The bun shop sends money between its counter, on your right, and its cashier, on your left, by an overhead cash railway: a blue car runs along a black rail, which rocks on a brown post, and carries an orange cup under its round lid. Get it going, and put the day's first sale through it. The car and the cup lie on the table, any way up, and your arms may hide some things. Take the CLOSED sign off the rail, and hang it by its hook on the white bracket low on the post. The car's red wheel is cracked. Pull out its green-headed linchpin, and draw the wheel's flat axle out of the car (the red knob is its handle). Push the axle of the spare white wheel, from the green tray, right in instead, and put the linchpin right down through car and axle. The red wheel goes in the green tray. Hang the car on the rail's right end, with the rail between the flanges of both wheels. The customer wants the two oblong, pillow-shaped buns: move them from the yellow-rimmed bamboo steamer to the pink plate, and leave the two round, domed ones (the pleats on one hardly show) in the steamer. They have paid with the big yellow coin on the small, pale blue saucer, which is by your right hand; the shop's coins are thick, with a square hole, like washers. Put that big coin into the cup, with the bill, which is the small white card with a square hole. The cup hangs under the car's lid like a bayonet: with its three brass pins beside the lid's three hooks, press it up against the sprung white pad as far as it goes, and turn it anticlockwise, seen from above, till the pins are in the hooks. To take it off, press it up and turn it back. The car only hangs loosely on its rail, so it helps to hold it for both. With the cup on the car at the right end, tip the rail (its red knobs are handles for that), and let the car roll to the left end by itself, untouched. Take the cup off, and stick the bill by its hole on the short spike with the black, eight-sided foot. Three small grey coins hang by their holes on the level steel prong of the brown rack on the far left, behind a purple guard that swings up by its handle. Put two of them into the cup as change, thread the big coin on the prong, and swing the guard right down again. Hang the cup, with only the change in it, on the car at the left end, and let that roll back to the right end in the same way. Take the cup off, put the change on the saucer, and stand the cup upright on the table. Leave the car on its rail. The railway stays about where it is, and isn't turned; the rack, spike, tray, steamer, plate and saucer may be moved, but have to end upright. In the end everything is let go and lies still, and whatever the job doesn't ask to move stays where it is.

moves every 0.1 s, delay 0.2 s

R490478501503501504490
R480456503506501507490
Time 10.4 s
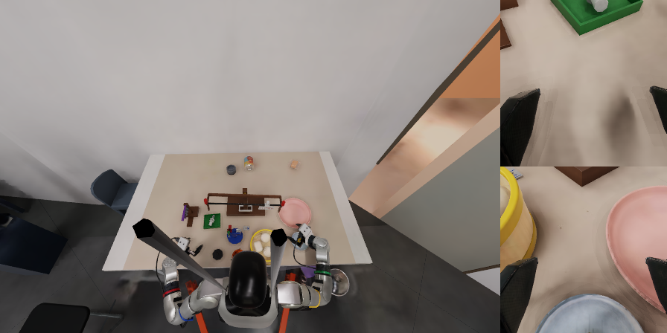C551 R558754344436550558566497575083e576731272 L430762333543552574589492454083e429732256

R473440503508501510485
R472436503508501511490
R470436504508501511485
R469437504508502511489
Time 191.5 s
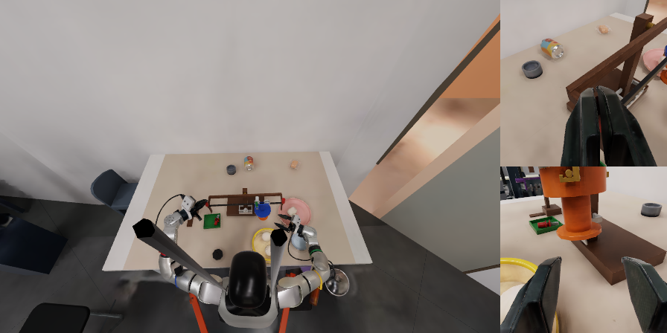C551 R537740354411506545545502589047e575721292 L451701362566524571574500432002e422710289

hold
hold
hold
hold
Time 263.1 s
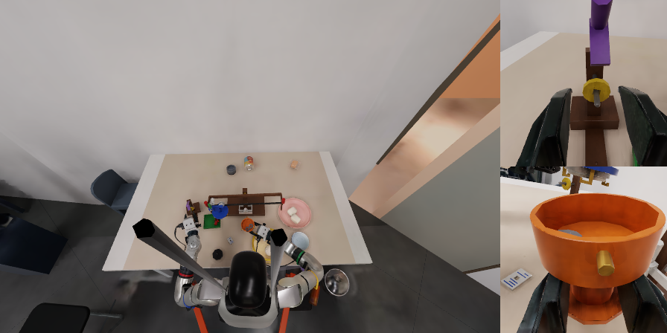C551 R498740346412509547543474586032e571728293 L422730361467515593594502533034e430735274

L499479497479500490500
L498480497479500489494
L498482496478500489494
L499492496485500492500
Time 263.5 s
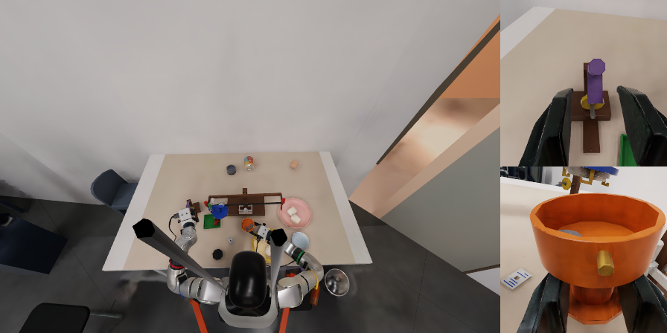C551 R498740346412509547543474586032e571728293 L422719361470537588595501532031e425724283

L499501497491500495500
L500508498496500496500
L498502499
L498499500
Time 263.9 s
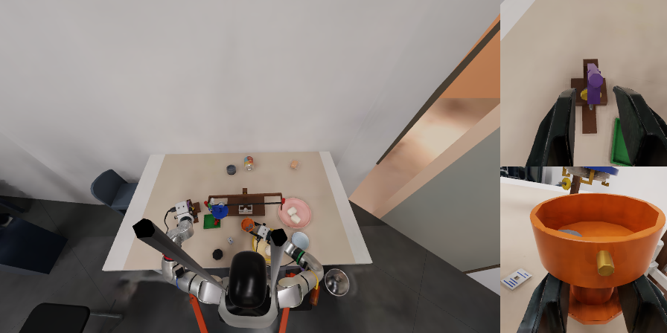C551 R498740346412509547543474586032e571728293 L422717360473550582595500531028e423715288

L497499500
L498499500
L499498500
L500498500
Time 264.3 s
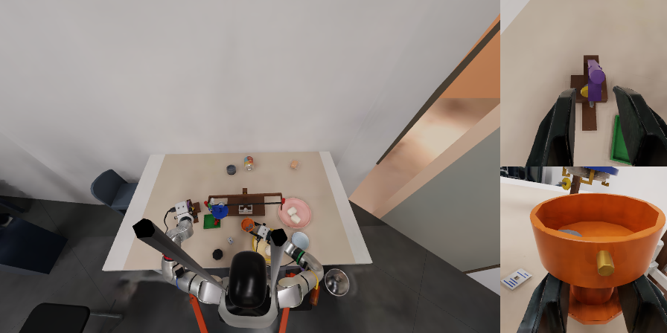C551 R498740346412509547543474586032e571728293 L422717360473551582595499532028e423715288

hold
L498502506501500501500
L497506510
L495509512501499502500
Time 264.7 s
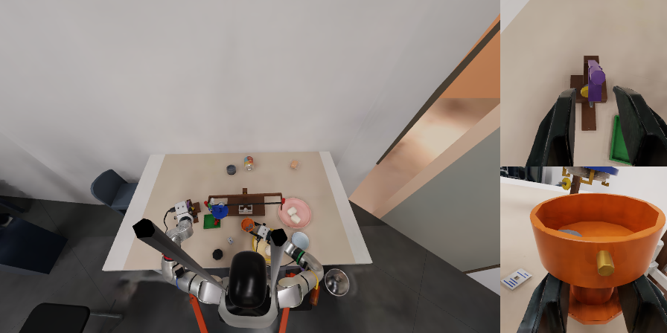C551 R498740346412509547543474586032e571728293 L422717361474551582595498532028e423715288

L496510510
L497507507e506508508
L498506506e506508509
L498507506
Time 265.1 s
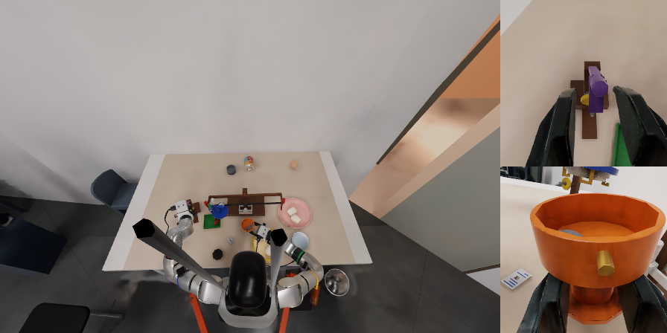C551 R498740346412509547543474586032e571728293 L421719364473549583595498532028e424717290

L496505506
L497506507
L499506506
L499504504499500501480
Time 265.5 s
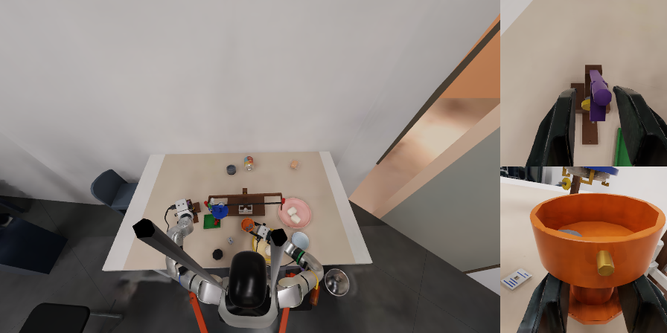C551 R498740346412509547543474586032e571728293 L420720366472549583595499533028e425718292

L501502502500500501480
L501502501500500501490
hold
hold
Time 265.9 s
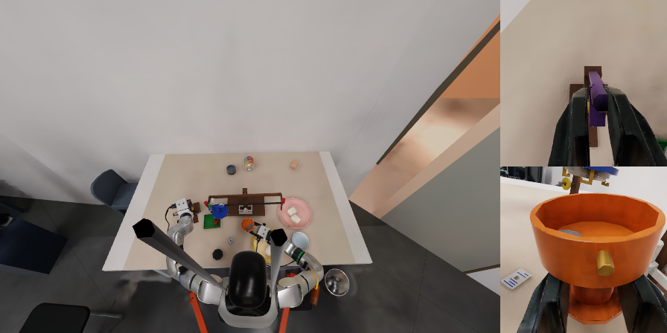C551 R498740346412509547543474586032e571728293 L420721367473549583595499532012e426718292

hold
hold
L501502500
hold
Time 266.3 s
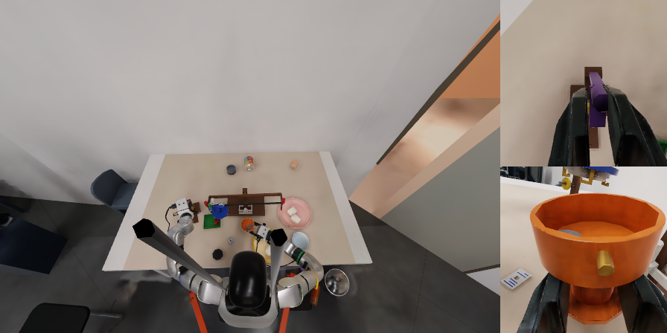C551 R498740346412509547543474586032e571728293 L420721367472549583595499533012e426719291

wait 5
L502505496507500502500
L503509493515500505500
L503509491521500508500
L503503493523500509500
L502503494524500509500
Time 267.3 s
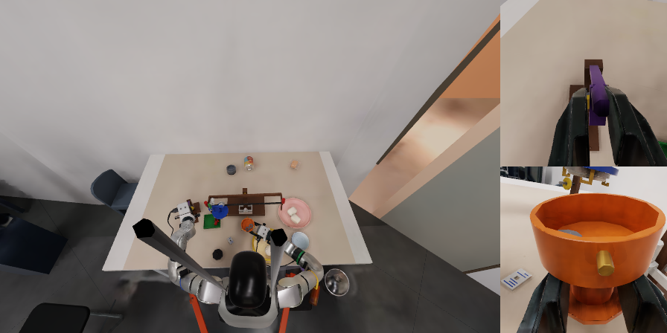C551 R498740346412509547543474586032e571728293 L421725365470537588594499533012e427726285

L502502494524499510500
L502503495524499511500
L502504496524500511500
L501502497523500511500
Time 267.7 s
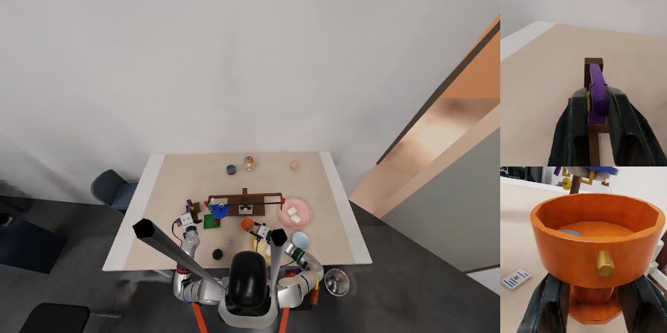C551 R498740346412509547543474586032e571728293 L421730363467511594594497534012e432737275

L501502498520500510500
L502501498517500509500
L501497498511500507500
L501496499510500506500
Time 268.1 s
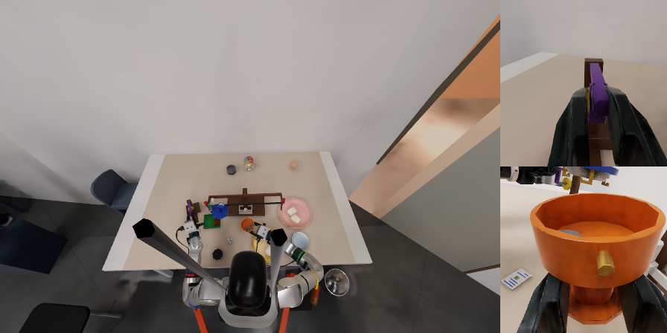C551 R498740346412509547543474586032e571728293 L422734362467487593594497533012e439744272

L501498499511500505500
L501501499513500505500
L501503499512500506500
L501503499507500504516
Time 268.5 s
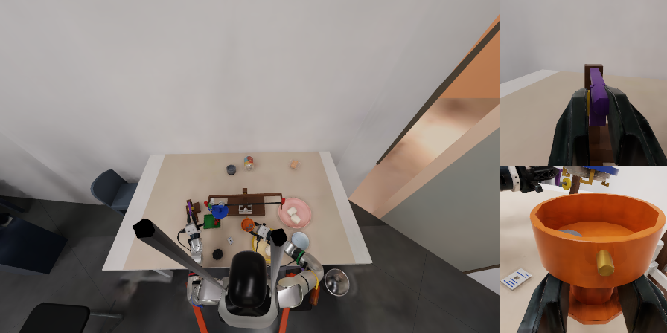C551 R498740346412509547543474586032e571728293 L422734362467473591594498533012e443746274

L500503499502500502516
L501497499502501501510
L502495500
L502496500
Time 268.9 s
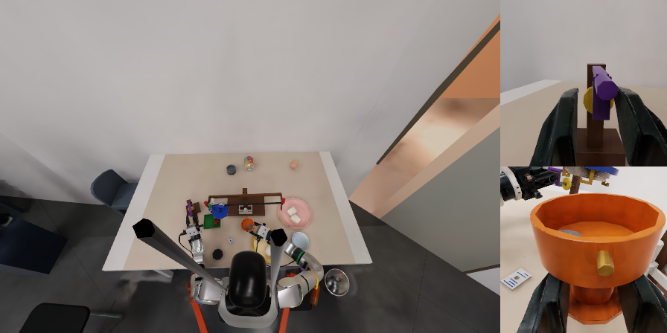C551 R498740346412509547543474586032e571728293 L421736362467468589594499534026e445747276

L502495500
L502496500
L502496500
L501497500
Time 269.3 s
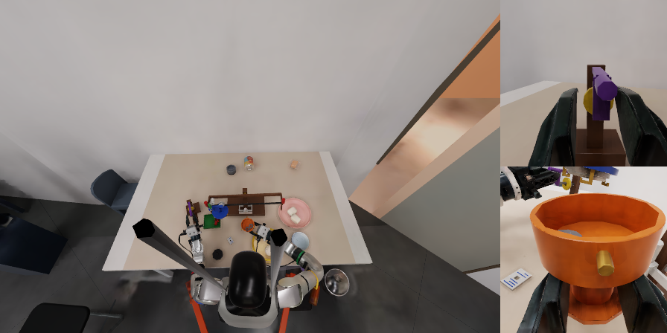C551 R498740346412509547543474586032e571728293 L421736361468467589594499534026e445747276

hold
hold
hold
L507505488498501501500
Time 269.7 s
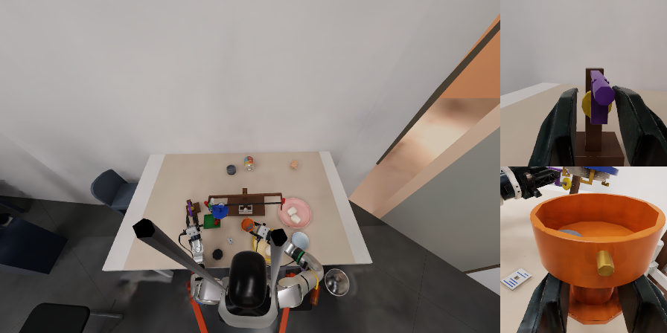C551 R498740346412509547543474586032e571728293 L422735361468467589594499533026e445747274

L514511476496503502500
L515509476496503502500
L517507485492507502500
L518507490487511503500
L521510491483514504505
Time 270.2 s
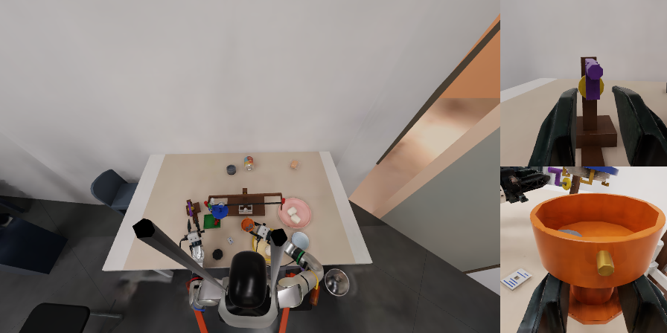C551 R498740346412509547543474586032e571728293 L426738354473470592596503529027e443746266

L522511491483514504505
L522510492483513504505
L521511491482513504500
L520511490482513504500
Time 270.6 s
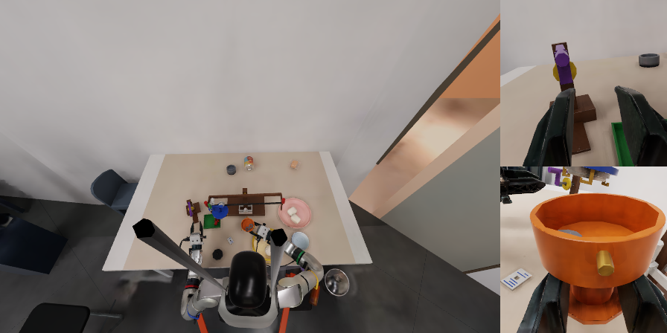C551 R498740346412509547543474586032e571728293 L434741351492488599598514510032e438741259

L519513489482513504500
L518512489482513504500
L517510490482512504500
L517511489482512504506
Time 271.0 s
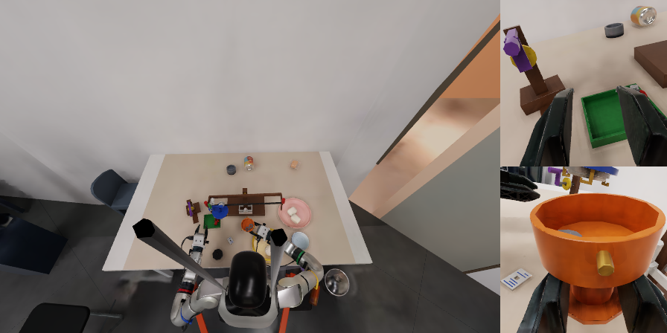C551 R498740346412509547543474586032e571728293 L442745347510510599597521488033e431734256

L516511489482512504506
L515511488482512505505
L515511489482512505500
L515511488482511505500
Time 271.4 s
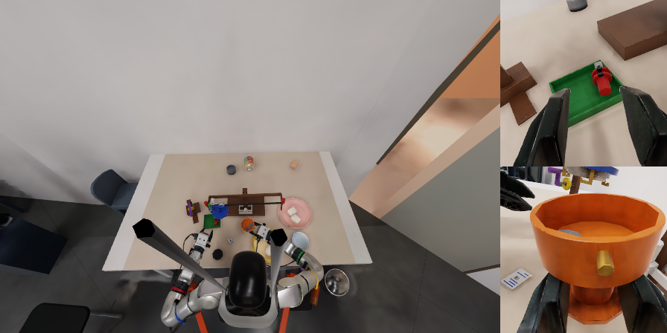C551 R498740346412509547543474586032e571728293 L450748344526531592592522467038e425726257

L515511488482511505500
L516510489482512505500
L515510490482512505500
L515511489482512505506
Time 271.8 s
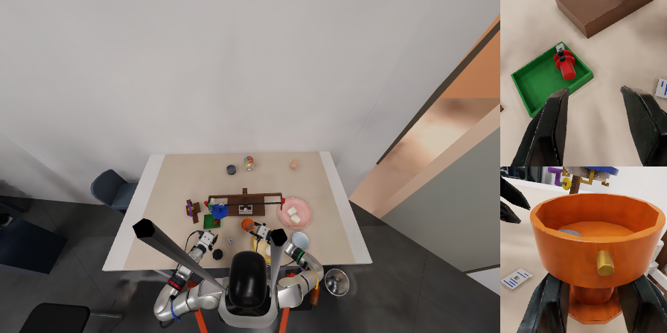C551 R498740346412509547543474586032e571728293 L457751339537551577582520447039e421718262

L515513487481511505506
L508510491487506503500
L506510491487505503500
L506509492488506503500
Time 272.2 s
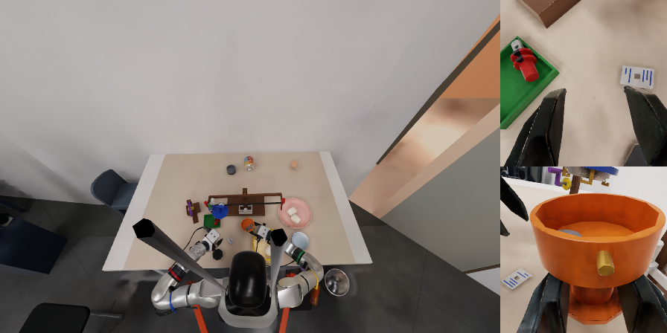C551 R498740346412509547543474586032e571728293 L464753336545566560572514432044e419713270

L507508493488506503500
L501510494491502502500
L500509495492501502500
L500506497493502502500
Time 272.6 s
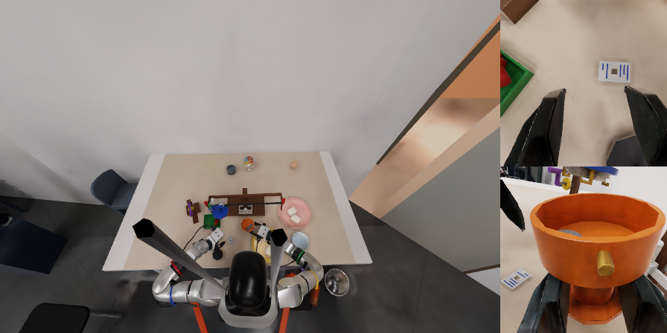C551 R498740346412509547543474586032e571728293 L468755333547574548565508424045e419711275

L501504498493503503500
L500506497492502503500
L501506497492502503500
L500506498493501502500
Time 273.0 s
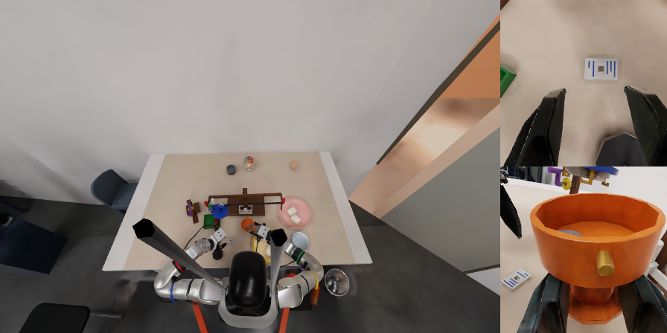C551 R498740346412509547543474586032e571728293 L470756332548578540560504420045e420711279

L498504499496500501500
L496503501
L496500503
L496499504
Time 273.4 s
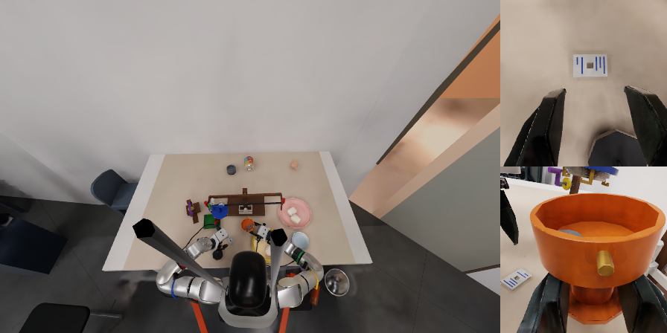C551 R498740346412509547543474586032e571728293 L471758330548581534557500418045e420712282

L496499505
L496499504
L498499503
L499499502
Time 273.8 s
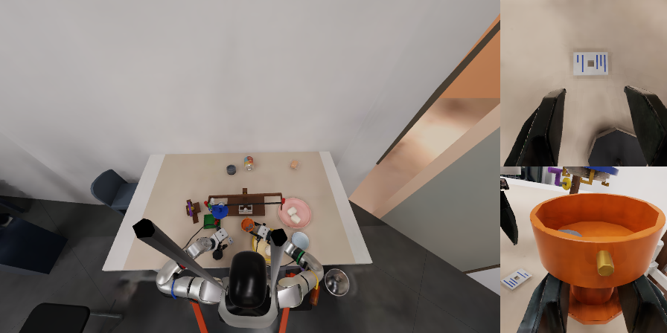C551 R498740346412509547543474586032e571728293 L470758331547581534559500419045e420712282

hold
hold
hold
hold
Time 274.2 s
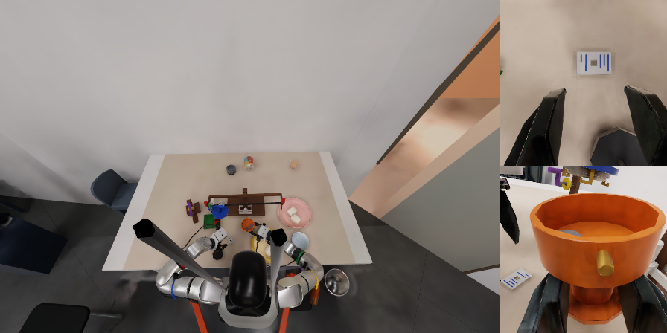C551 R498740346412509547543473586032e571728293 L470758331547581535559500419045e421713282

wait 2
L505508504
L508514507
L506516505
L503516503
L504514503
L505513503
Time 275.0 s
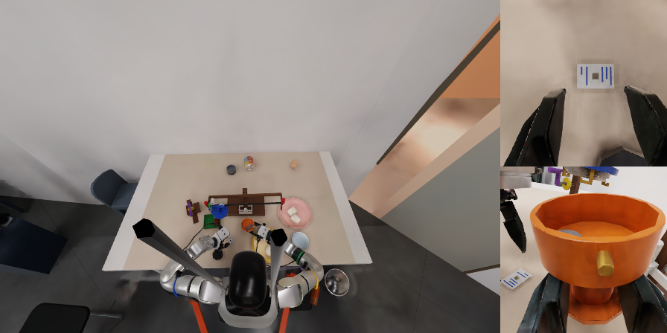C551 R498740346412509547543473586032e571728293 L473761333548580535559500419045e422716284

L502510502
L501509501
L502508501
L504508502
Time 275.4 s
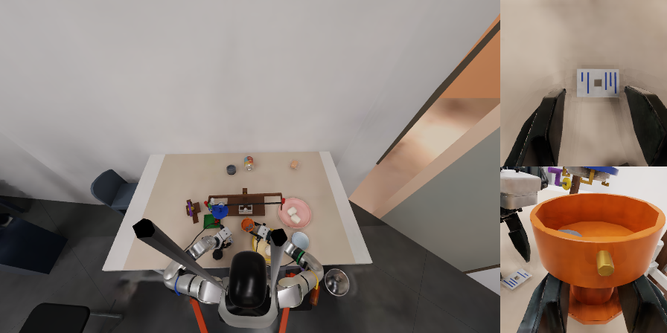C551 R498740346412509547543473586032e571728293 L474765335547581535559500419045e424719286

L505507503
L504506502
L502504500499501500460
L501502499499501500460
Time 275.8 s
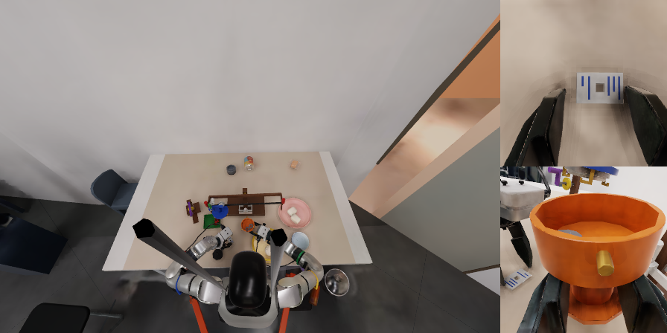C551 R498740346412509547543473586032e571728293 L475767336547581535559500419045e425721287

L501501499500501500466
L501501499500501500466
L501500499500501500466
hold
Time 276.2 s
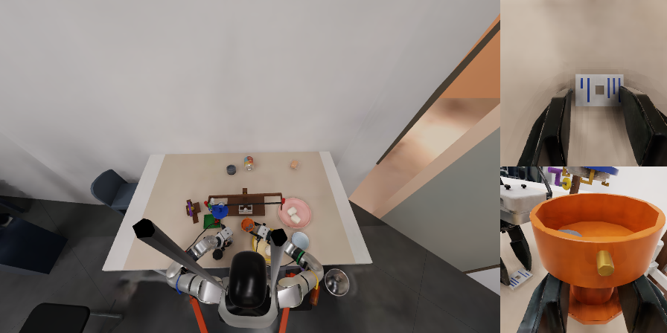C551 R498740346412509547543473586032e571728293 L475767336547581535559500419035e425721287

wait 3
L498484496
L495467494500501500490
L485460482500506500490
L478463472501511499490
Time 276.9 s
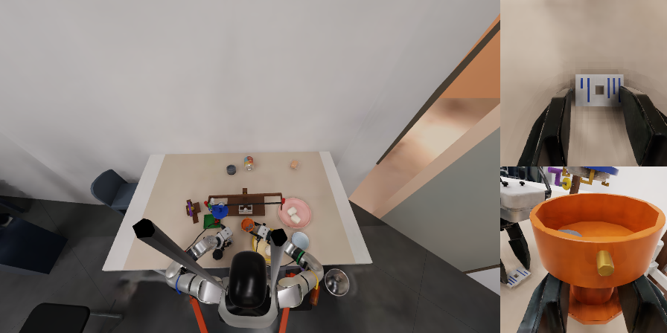C551 R498740346412509547543473586032e571728293 L474764335546582534558500419035e423716285

L476470470502513498490
L485472476503513496490
L488471487506512496490
L492474502510508497490
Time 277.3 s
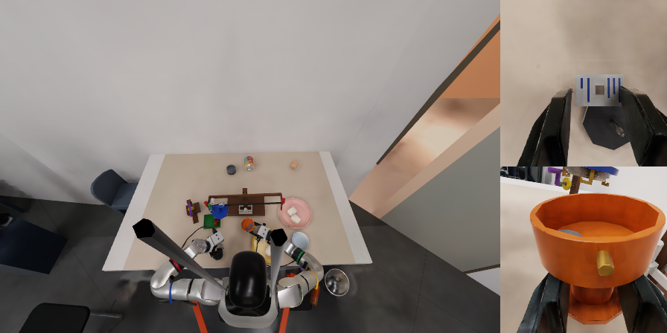C551 R498740346412509547543473586032e571728293 L464757321549584522549494413035e419703275

L487480507511507500490
L485492499505506501490
L482498495502505501490
L484498497502504501490
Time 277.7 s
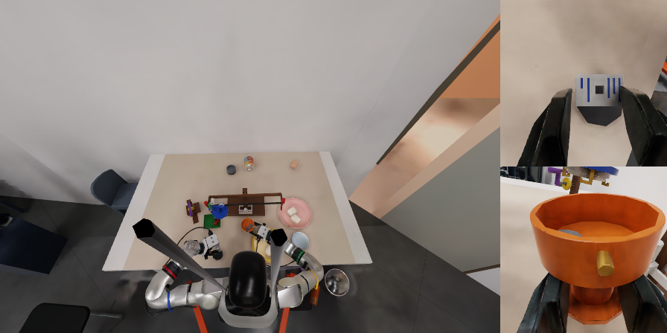C551 R498740346412509547543473586032e571728293 L461751319555581522539499408035e418702268

L486499497501503501490
L488500498
L489500497501501500490
L490500497501502500490
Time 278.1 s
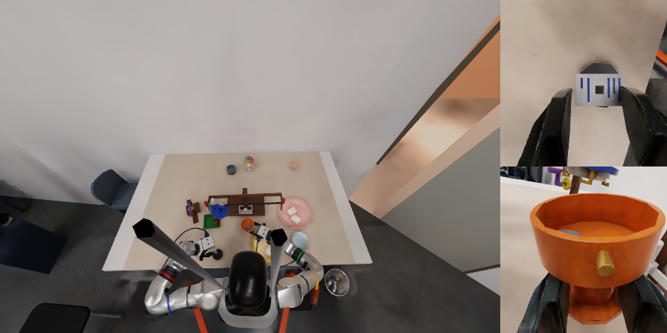C551 R498740346412509547543473586032e571728293 L457750318555581520535500406035e419704264

L490500497
L491500498
L494500499
L496500500
